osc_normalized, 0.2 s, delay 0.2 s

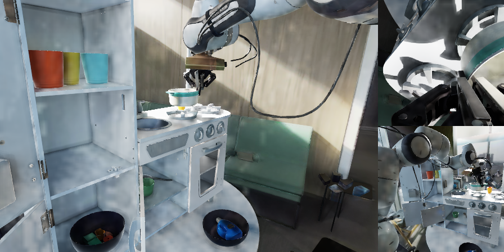R 730 -183 556, 31 -25 -92, 66 75 2, 6. Camera 46 472 672, 72 -64 -27, -66 -75 4

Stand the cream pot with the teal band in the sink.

[0.000, 0.000, -0.004, 0.000, 0.000, 0.000, 1.00]
